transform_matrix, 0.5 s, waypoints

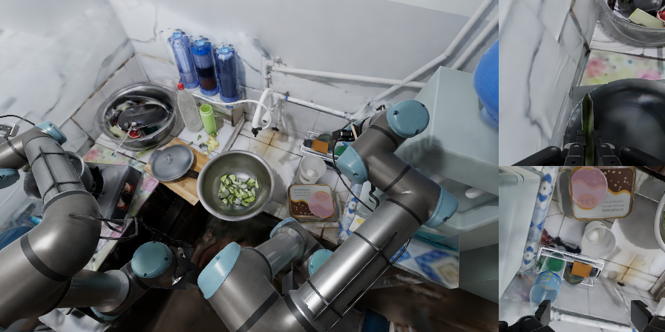R 370 -350 426, 47 -1 -88, 1 100 0, 88. L 305 788 310, 29 25 -92, -6 -96 -27, 11. Camera -114 -50 1077, 49 3 -87, 6 -100 -1
right matrix: -0.884 0.014 0.468 0.370 0.012 1.000 -0.006 -0.350 -0.468 0.000 -0.884 0.426; gripper: 0.088
left matrix: 0.955 -0.058 0.292 0.305 -0.133 -0.960 0.245 0.788 0.267 -0.273 -0.924 0.310; gripper: 0.011

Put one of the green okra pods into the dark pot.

left matrix: 0.956 -0.057 0.289 0.285 -0.130 -0.962 0.239 0.769 0.265 -0.266 -0.927 0.151
